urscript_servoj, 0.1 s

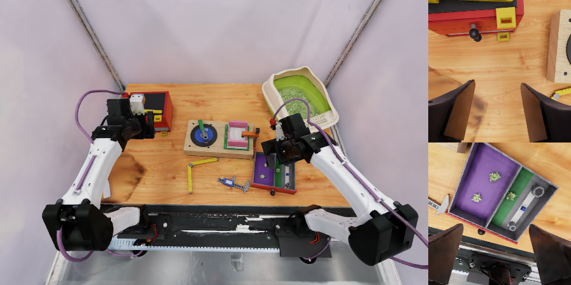R joints 20 67 56 -55 1 1, 223 -224 136, 38 12 -92, 32 -95 1, 87. L joints 1 69 58 -34 3 2, 328 305 186, 71 -3 -70, -3 -100 1, 64. Camera -115 11 854, 50 2 -86, 2 -100 -2
servoj([0.3473, 1.1710, 0.9694, -0.9521, 0.0175, 0.0171]) # right
rq_move(0) # right
servoj([0.0230, 1.2018, 1.0177, -0.5884, 0.0471, 0.0348]) # left
rq_move(69) # left

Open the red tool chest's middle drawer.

servoj([0.3470, 1.1712, 0.9729, -0.9536, 0.0181, 0.0148]) # right
servoj([0.0584, 1.1755, 0.8632, -0.3214, 0.0688, 0.0383]) # left
rq_move(92) # left
